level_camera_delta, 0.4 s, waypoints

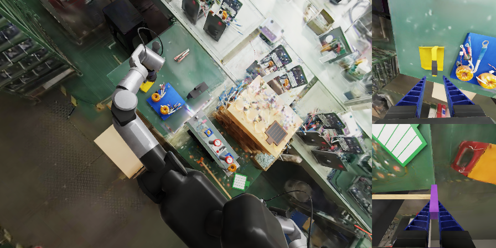R 523 952 -474, -17 98 -14, 63 0 -78, 18. L -109 915 375, -14 98 11, 80 18 -58, 46. Camera 1058, 15 98 10, 99 -16 0

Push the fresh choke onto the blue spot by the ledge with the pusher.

R596444393500500499482 L500500500500500500501
